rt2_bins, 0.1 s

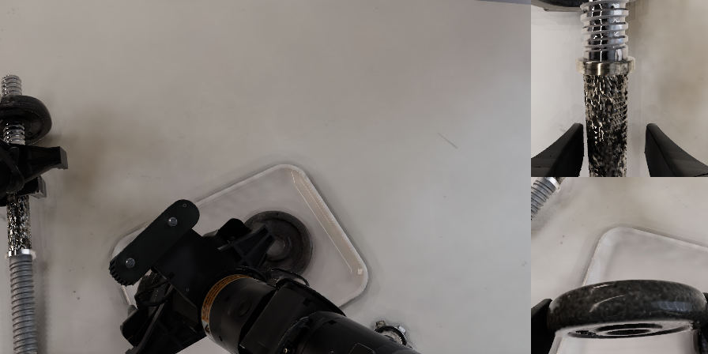R 267 91 101, 39 53 -76, 81 -59 0, 94. L 373 311 42, 19 -3 -98, 29 -95 8, 41. Camera 92 -18 647, 48 5 -88, 11 -99 0

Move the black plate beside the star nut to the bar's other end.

0 128 128 128 128 128 128 76 128 128 128 128 128 128 149
